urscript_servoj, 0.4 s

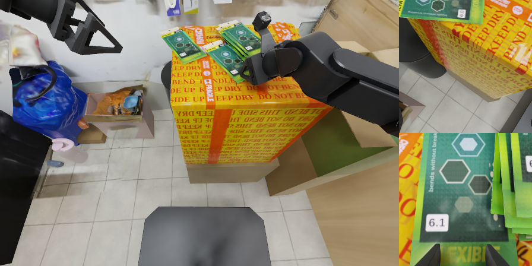R joints -56 40 69 -113 -60 -36 56, 597 -108 18, 60 35 -72, 51 -86 1, 34. L joints 49 -51 -29 104 79 -18 -79, 569 227 131, 40 -53 -74, -80 -59 -1, 99. Torso joints 120. Base. Camera 219 26 327, 50 0 -87, 1 -100 0
servoj([-0.9857, 0.6942, 1.2043, -1.9677, -1.0443, -0.6225, 0.9814]) # right
rq_move(168) # right
servoj([0.8516, -0.8946, -0.5124, 1.8101, 1.3816, -0.3059, -1.3754]) # left
rq_move(2) # left
set_torso([0.120])
set_base([0.000, 0.000, 0.0000])

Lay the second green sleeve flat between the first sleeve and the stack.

servoj([-0.9844, 0.6653, 1.2124, -1.9379, -1.0415, -0.6136, 0.9717]) # right
rq_move(169) # right
set_base([0.000, 0.000, -0.0003])
